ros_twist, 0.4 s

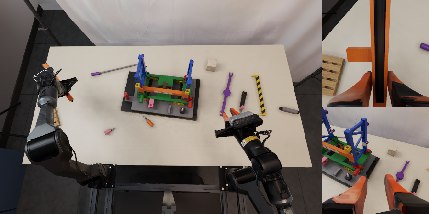R 219 -229 291, 83 23 -50, 29 -96 4, 28. L 377 486 158, 38 28 -88, 60 -80 0, 20. Camera 2 -3 980, 33 3 -94, 2 -100 -3

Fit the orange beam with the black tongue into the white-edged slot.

right_twist: {linear: {x: 0.000, y: 0.000, z: 0.000}, angular: {x: 0.00, y: 0.00, z: 0.00}}
right_gripper: {position: 0.028}
left_twist: {linear: {x: 0.117, y: -0.161, z: 0.114}, angular: {x: 0.47, y: -0.29, z: -0.85}}
left_gripper: {position: 0.000}
